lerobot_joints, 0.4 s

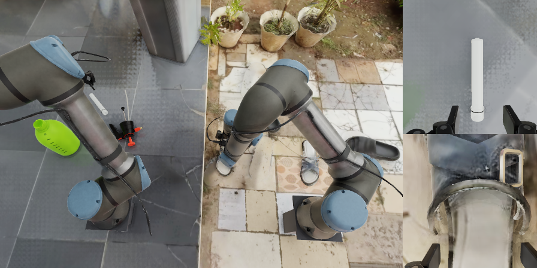R joints -38 -150 -115 -6 88 -116, 417 -86 14, 0 0 -100, 21 98 0, 87. L joints -55 -121 -102 -49 90 -8, 564 638 279, -1 -1 -100, 69 -73 0, 51. Camera -114 0 1269, 42 5 -91, 5 -100 -3
{"right_j1.pos": -37.6, "right_j2.pos": -149.8, "right_j3.pos": -114.8, "right_j4.pos": -5.8, "right_j5.pos": 88.4, "right_j6.pos": -115.8, "right_grip.pos": 99, "left_j1.pos": -54.8, "left_j2.pos": -121.3, "left_j3.pos": -101.9, "left_j4.pos": -48.8, "left_j5.pos": 90.4, "left_j6.pos": -8.2, "left_grip.pos": 58}

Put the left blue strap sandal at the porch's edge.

{"right_j1.pos": -37.4, "right_j2.pos": -150.3, "right_j3.pos": -114.7, "right_j4.pos": -5.1, "right_j5.pos": 88.1, "right_j6.pos": -115.6, "right_grip.pos": 54, "left_j1.pos": -54.8, "left_j2.pos": -121.3, "left_j3.pos": -101.9, "left_j4.pos": -48.8, "left_j5.pos": 90.4, "left_j6.pos": -8.2, "left_grip.pos": 58}
